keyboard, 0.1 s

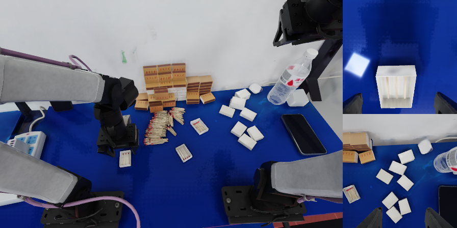R 258 227 372, 0 88 47, 100 -2 5, 36. L -159 505 229, 2 98 -19, 99 1 15, 60. Camera 540, -2 80 60, 100 2 0

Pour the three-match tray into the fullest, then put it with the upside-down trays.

R> x1 L> f3 s2 k1 x1
